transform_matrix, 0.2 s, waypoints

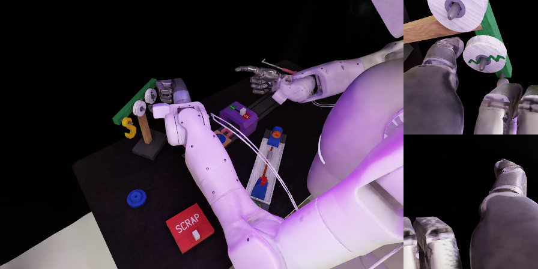R 547 -71 200, 46 87 17, -74 26 62, 94, tips -69 -40 198, -70 -149 198, -28 -77 100, -9 -79 93, 10 -87 83. L 601 280 238, 90 40 -19, 44 -82 37, 60, tips -57 62 199, -57 135 200, -23 75 103, -3 77 97, 16 85 87. Camera 59 525 703, 52 -42 -75, -63 -78 -1
right matrix: -0.491 -0.742 0.457 0.547 0.411 0.265 0.872 -0.071 -0.768 0.616 0.175 0.200; gripper: 0.094; thumb: -0.069 -0.040 0.198; index: -0.070 -0.149 0.198; middle: -0.028 -0.077 0.100; ring: -0.009 -0.079 0.093; little: 0.010 -0.087 0.083
left matrix: 0.003 0.444 0.896 0.601 0.412 -0.817 0.404 0.280 0.911 0.368 -0.186 0.238; gripper: 0.060; thumb: -0.057 0.062 0.199; index: -0.057 0.135 0.200; middle: -0.023 0.075 0.103; ring: -0.003 0.077 0.097; little: 0.016 0.085 0.087

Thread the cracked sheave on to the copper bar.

left matrix: 0.003 0.444 0.896 0.603 0.412 -0.817 0.403 0.282 0.911 0.368 -0.185 0.238; gripper: 0.062
